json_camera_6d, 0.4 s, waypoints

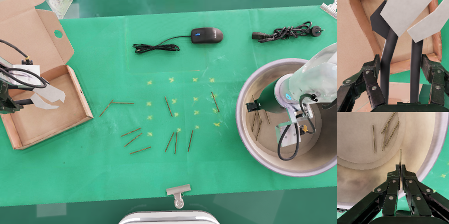R 247 -15 836, 0 12 99, -96 28 -3, 4. L -395 -46 793, -4 14 99, 14 98 -13, 64. Camera 953, 0 -16 -99
{"right": {"position": [0.247, -0.015, 0.836], "rotation": [0.285, 0.952, -0.113, -0.959, 0.283, -0.030], "gripper": 0.004}, "left": {"position": [-0.395, -0.046, 0.793], "rotation": [0.990, -0.130, 0.063, 0.137, 0.981, -0.134], "gripper": 0.064}}

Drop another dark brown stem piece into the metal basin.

{"right": {"position": [0.291, -0.005, 0.861], "rotation": [0.304, 0.945, -0.116, -0.952, 0.304, -0.020], "gripper": 0.000}, "left": {"position": [-0.395, -0.046, 0.793], "rotation": [0.991, -0.116, 0.059, 0.123, 0.983, -0.138], "gripper": 0.023}}
